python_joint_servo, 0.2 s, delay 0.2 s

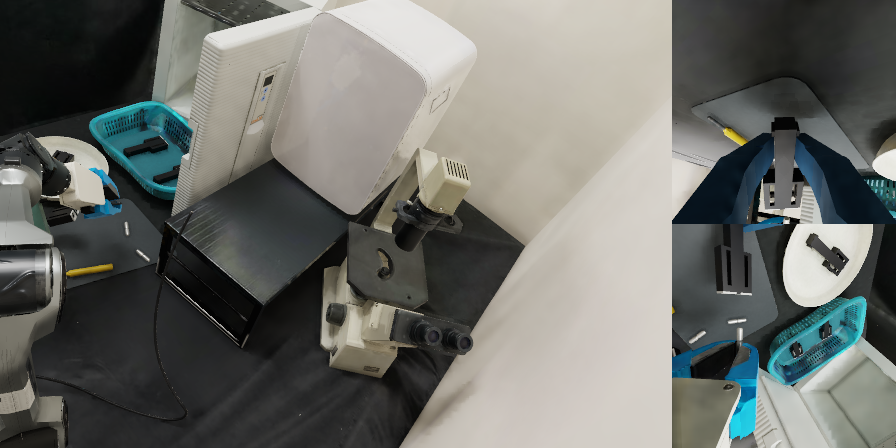R joints 60 88 -64 -33 42 64, 342 8 117, 60 17 -78, 38 80 46, 6. L joints -5 63 -29 -49 48 19, 231 97 44, 35 -55 -76, 68 71 -19, 15. Camera -108 -560 879, 71 23 -67, 57 -75 35
right.servo_j([1.046, 1.545, -1.120, -0.569, 0.741, 1.119])
right.gripper.move(0.006)
left.servo_j([-0.087, 1.106, -0.511, -0.856, 0.832, 0.325])
left.gripper.move(0.015)

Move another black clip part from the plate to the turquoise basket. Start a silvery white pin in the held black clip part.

right.servo_j([1.080, 1.531, -1.087, -0.614, 0.723, 1.179])
right.gripper.move(0.002)
left.servo_j([-0.103, 1.088, -0.498, -0.900, 0.807, 0.346])
left.gripper.move(0.010)
